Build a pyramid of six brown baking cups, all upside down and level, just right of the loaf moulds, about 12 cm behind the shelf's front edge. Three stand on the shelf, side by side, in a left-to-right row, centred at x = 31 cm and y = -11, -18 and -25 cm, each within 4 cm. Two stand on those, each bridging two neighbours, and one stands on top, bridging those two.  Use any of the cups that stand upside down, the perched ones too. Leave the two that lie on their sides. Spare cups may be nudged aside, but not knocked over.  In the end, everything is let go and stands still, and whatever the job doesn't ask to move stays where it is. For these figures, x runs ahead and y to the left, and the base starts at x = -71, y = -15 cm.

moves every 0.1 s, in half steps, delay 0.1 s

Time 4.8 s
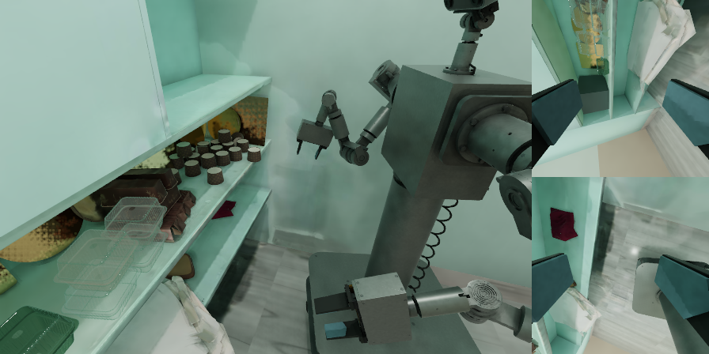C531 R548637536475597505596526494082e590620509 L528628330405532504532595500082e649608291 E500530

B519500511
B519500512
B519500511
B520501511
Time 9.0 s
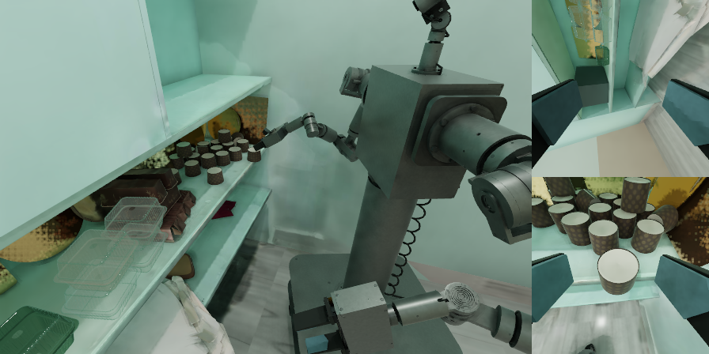C531 R491629551425558532539500592082e593625548 L518628322405532496532595503082e641608294 E467540

hold
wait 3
R492514505
R480528510
R476538515
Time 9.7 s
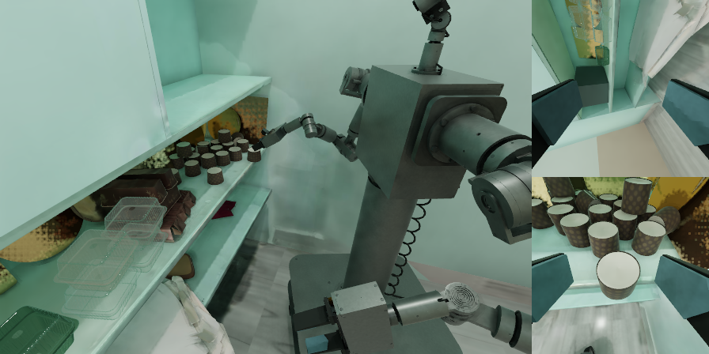C531 R490629552424557532539500592082e592625548 L518628322405532496532595503082e641608294 E467540

R473544517
R478536514
R487524510
R493510504500502500472
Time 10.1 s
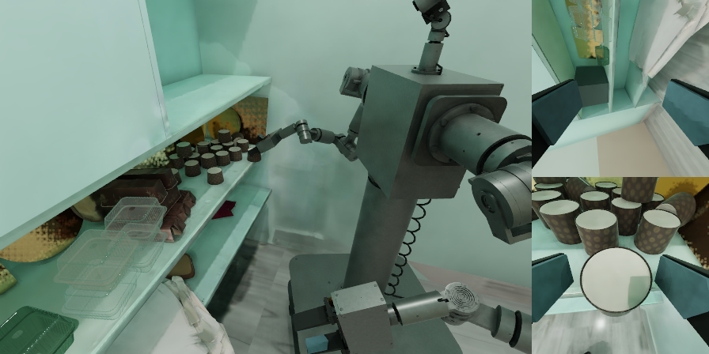C531 R484638555425557532539499592082e593625550 L518628322405532496532595503082e641608294 E467540

R498502501500502500472
R499500498498500501486
R500500500500500500494
R500500500500500500494
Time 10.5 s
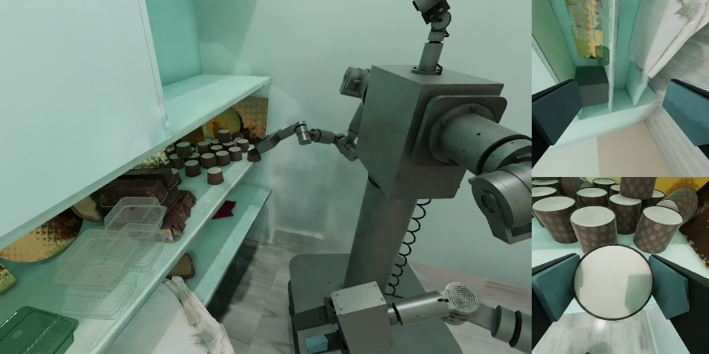C531 R484639555425557533540499592061e593625550 L518628322405532496532595503082e641608294 E467540

R500500500500500500494
R499482487500498500504
R495464473
R471452443498488501500
R451448417498478501500
R435452406501474502500
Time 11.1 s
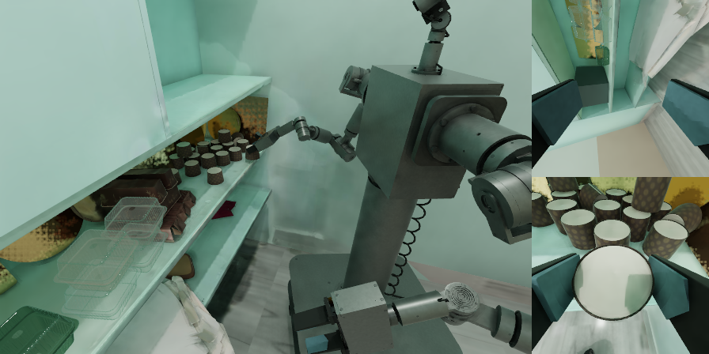C531 R480632547423558528534499594061e585624547 L518628322405532496532595503082e641608294 E467540

R426460400501474502500
R424464397498472501500
R424466397498472501500
R425468396501474502500
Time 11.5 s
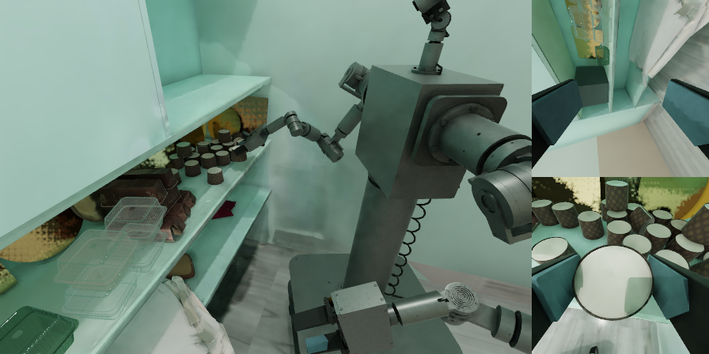C531 R467625529420558514517500599061e571621543 L518628322405532496532595503082e641608294 E467540

R427470395501472502500
R427470395498472501500
R428472396498474501500
R427482395500474500500
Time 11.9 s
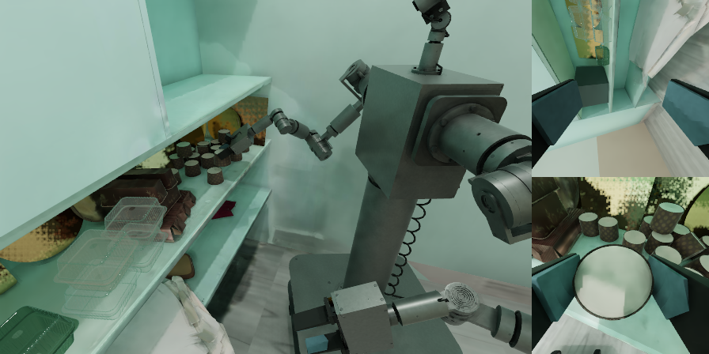C531 R450619504418557495494500600061e554614535 L518628322405532496532595503082e641608294 E467540

R425492396500472500500
R435514415500476500500
R445536438500480500500
R459562464500480500500e481478512
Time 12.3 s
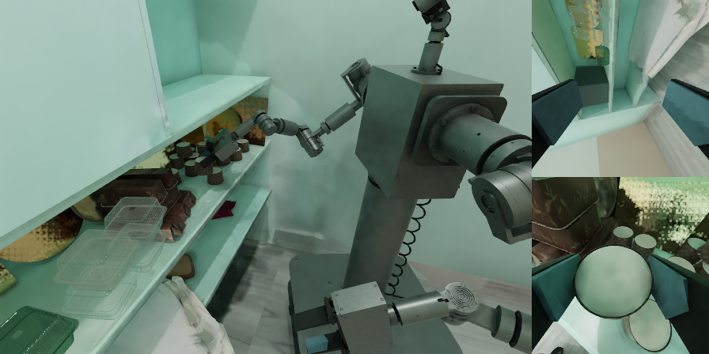C531 R435620484421557479475500597061e543606528 L518628322405532496532595503082e641608294 E467540

R469578484500482500500e488482526
R480568505502490499500
R489550509502494499500
R496526505
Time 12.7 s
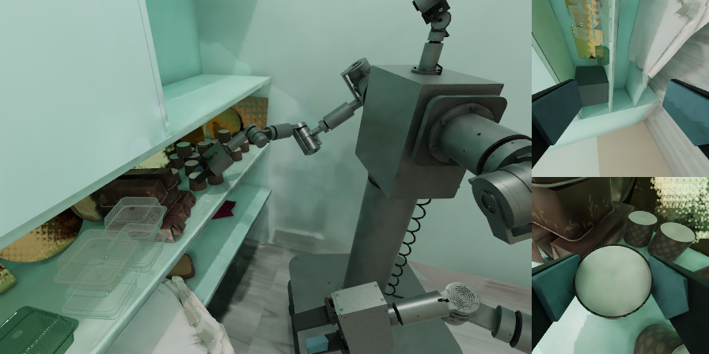C531 R429633479424557471464500593061e541603530 L518628322405532496532595503082e642608295 E467540

R499506503e497494511
Re497494511
hold
hold
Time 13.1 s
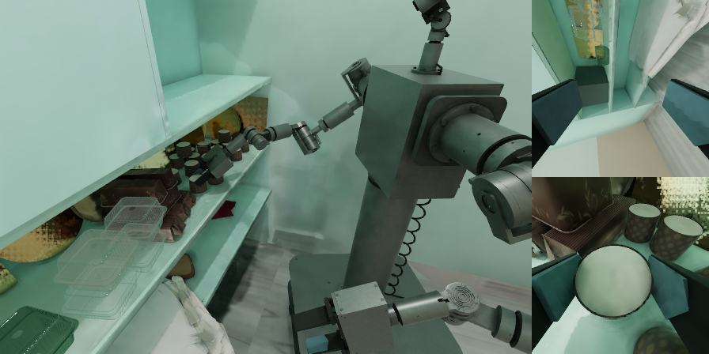C531 R429636480424558470463500593061e540603531 L518628322405532496532595503082e642608295 E467540

hold
R501508502
R503518501
R501516502
R501510502e494490518
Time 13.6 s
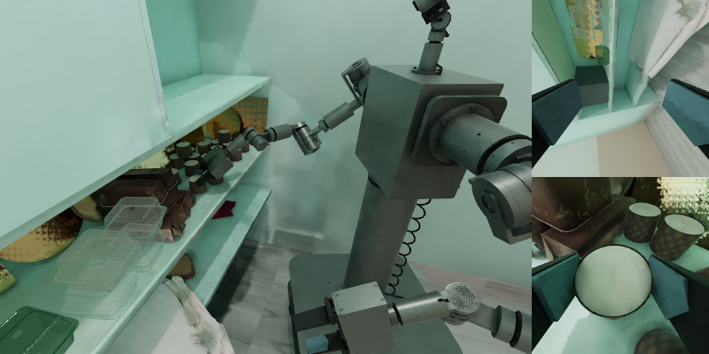C531 R429637480424557469463500593061e541603532 L518628322405532496532595503082e642608294 E467540

R500504500500500500514e494488518
R499502506503500501514
R500500500501500502508
hold
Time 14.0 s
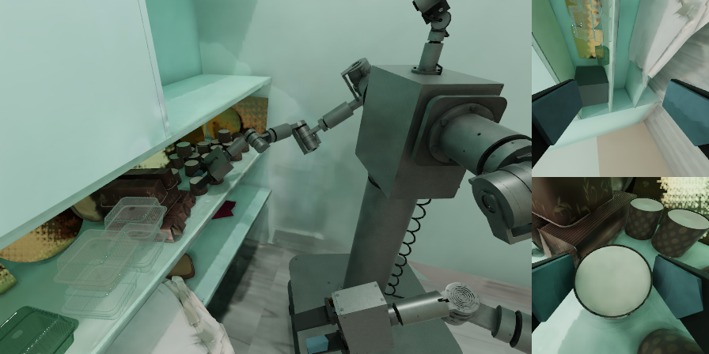C531 R429639480424557469463500593074e540602533 L518628322405532496532595503082e642608295 E467540

hold
hold
R513480506
R525460513
R548450536500504500508
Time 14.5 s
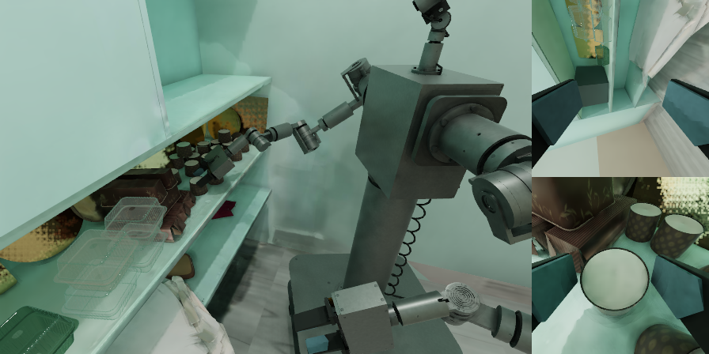C531 R431636480424557469462499593074e541602536 L518628322405532496532595503082e642608295 E467540

R573448556500508500508e538512576
R573468577500510500500e548514581
R565486589500510500500
R544506571500508500500
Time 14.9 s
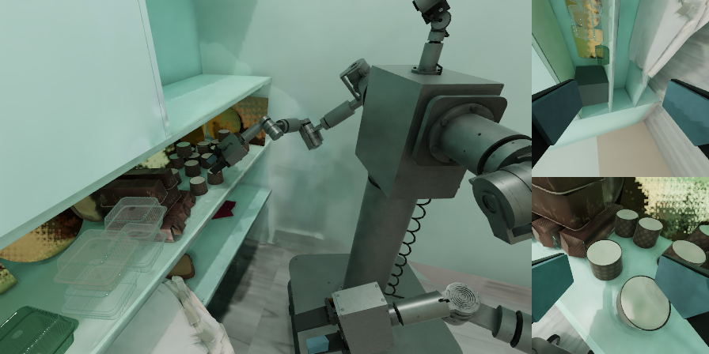C531 R443627490423557473467500594082e547604548 L518628322405532495532595503082e642608295 E467540

R528518549
R514516522
R504506507
hold
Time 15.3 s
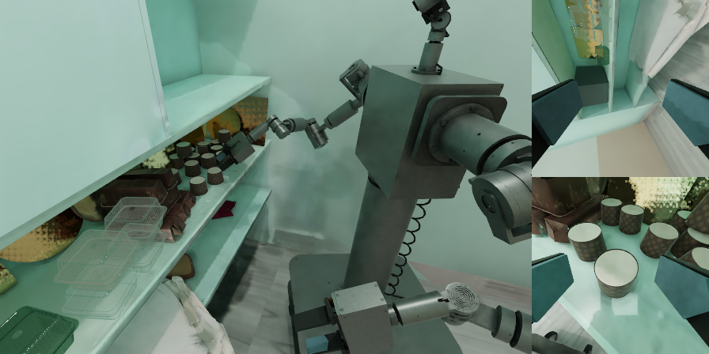C531 R450630502422558476471500596082e555607556 L518628322405532496532595503082e642608294 E467540

hold
R491512496
R481526495
R474536493
R470540490
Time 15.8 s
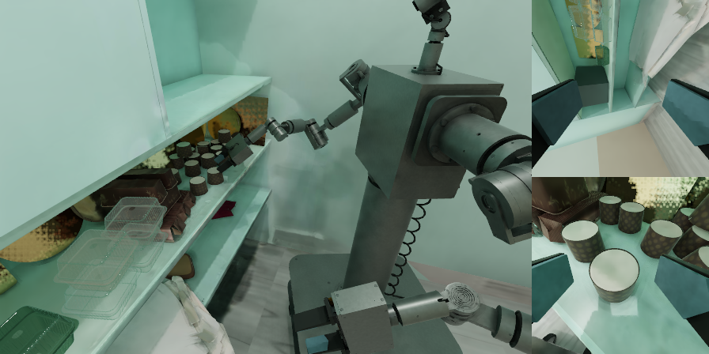C531 R447633502422557476471500596082e555607555 L518628322405532496532595503082e642608294 E467540

R477530493
R486520497
R493508497500502500472
R499502498500502500472
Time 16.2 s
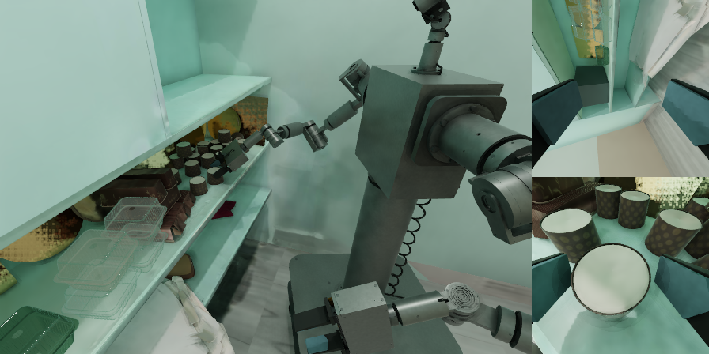C531 R443639501422557477471500596075e554608551 L518628322405532496532595503082e642608294 E467540

R499500498500500500486
hold
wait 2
R492484498500500500506
R485470498
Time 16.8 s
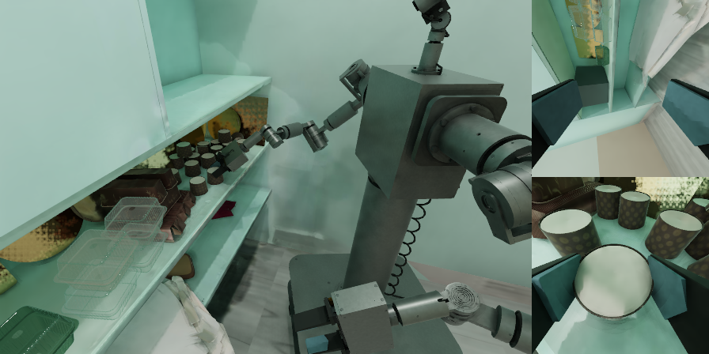C531 R443639500421557477472499596059e553607551 L518628322405532496532595503082e642608294 E467540

R474470495500492500500
R468478494500482500500
R470496497500488500500
R477514500
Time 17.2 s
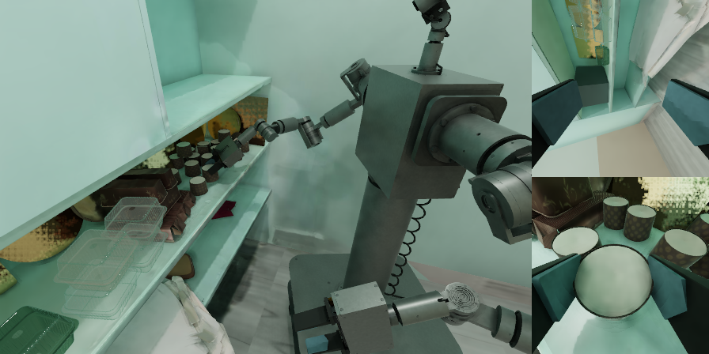C531 R437634499423557471464500593059e548603552 L518628322405532496532595503082e642608294 E467540

R489512497e490486506
R499502498e493486511
R499500503
hold
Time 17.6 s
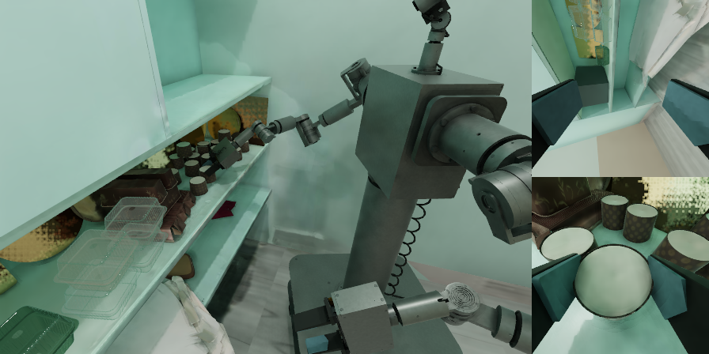C531 R435636498424558470464500593059e545600552 L518628322405532496532595503082e642608294 E467540

hold
R500508500
R500516500
R500514500
R500510500e499492510
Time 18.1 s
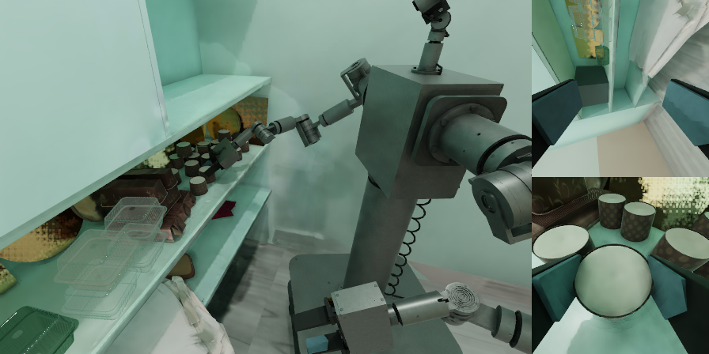C531 R435637499424558471464500593059e546600552 L518628322405532496532595503082e642608294 E467540

R500504500500498500516e497490511
R499500503501498502516
R500500500500500500507
hold
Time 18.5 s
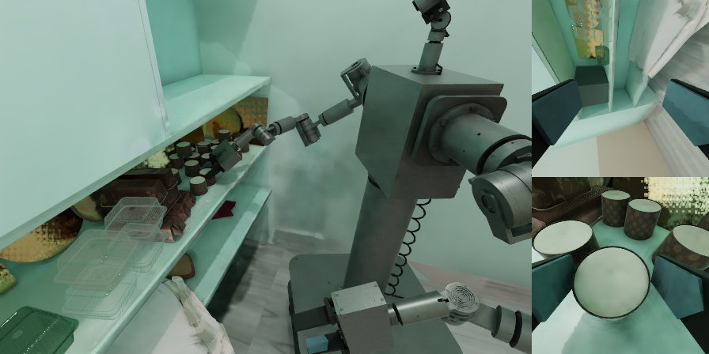C531 R435638498424557470463500593074e546600553 L518628322405532496532595503082e642608294 E467540

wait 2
R522490510
R544480517
R546472540500504500500
R539466558500508500500
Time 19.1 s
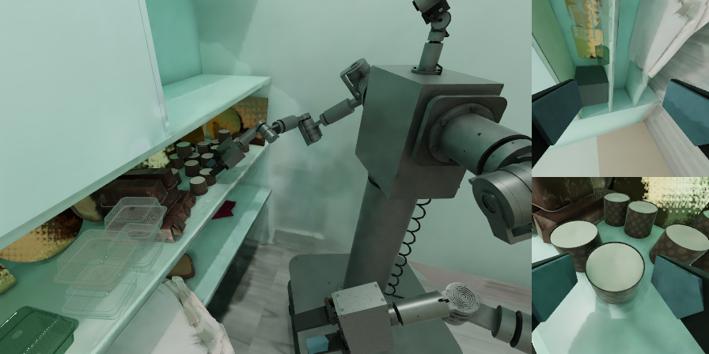C531 R441635500424558470463500593074e549600557 L518628322405532496532595503082e642608295 E467540

R509468591500512500500
R484474615500516500500
R470486622501516502500
R462494618501514502500
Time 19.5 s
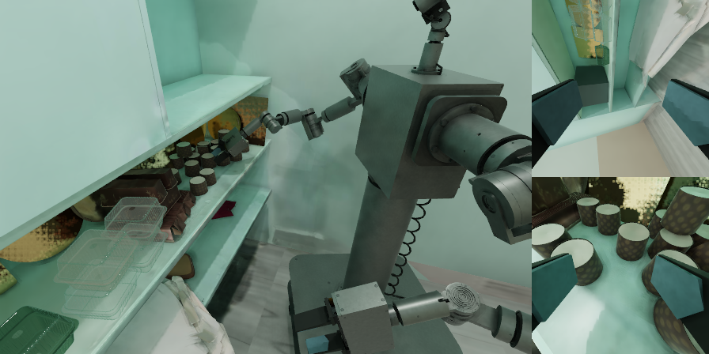C531 R442630520422558477472500596074e554597567 L518628322405532496532595503082e642608295 E467540

R470500589500512500500
R479498560500510500500
R489500528
R498500508e498488508
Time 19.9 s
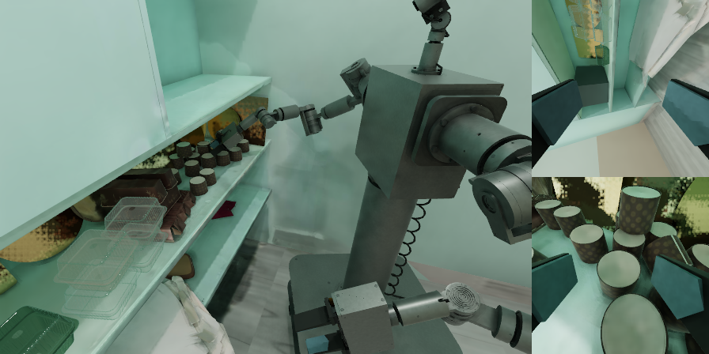C531 R436630537420558484480500598074e554593571 L518628322405532496532595503082e642608295 E467540

Re500490507
hold
hold
hold
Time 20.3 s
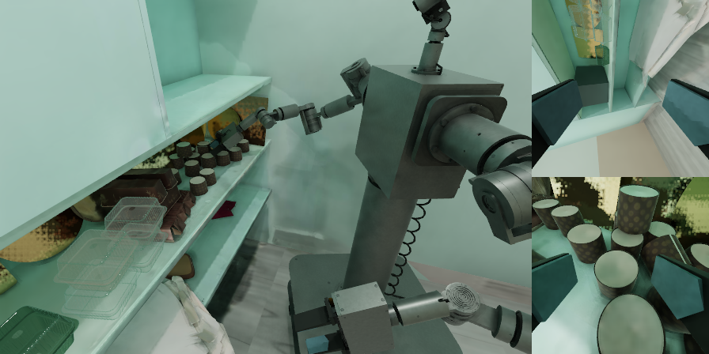C531 R436630537420558484480500598074e553592572 L518628322405532496532595503082e642608295 E467540

R490512499
R482526497
R475534494
R471540495
R478530495e480490487
